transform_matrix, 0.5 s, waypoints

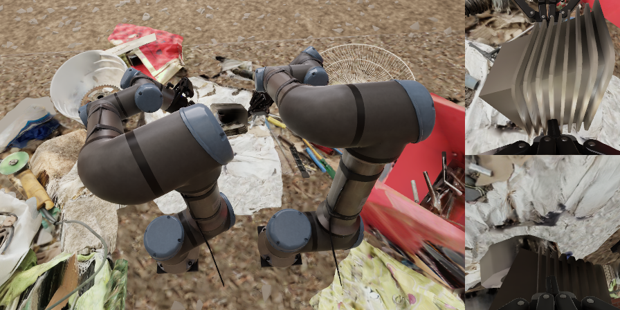R 457 -99 161, -27 74 -62, -96 -16 22, 0. L 432 53 170, -4 -71 -71, -96 -17 21, 0. Camera -188 -23 984, 50 -1 -87, -6 -100 -2
right matrix: -0.063 -0.962 -0.267 0.457 -0.658 -0.161 0.736 -0.099 -0.750 0.222 -0.623 0.161; gripper: 0.000
left matrix: 0.269 -0.962 -0.035 0.432 -0.686 -0.166 -0.708 0.053 0.676 0.215 -0.705 0.170; gripper: 0.000

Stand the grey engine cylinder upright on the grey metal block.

right matrix: -0.152 -0.863 -0.482 0.470 -0.704 -0.247 0.665 -0.060 -0.693 0.440 -0.570 0.171
left matrix: 0.492 -0.864 -0.108 0.429 -0.598 -0.245 -0.763 0.083 0.632 0.440 -0.637 0.175
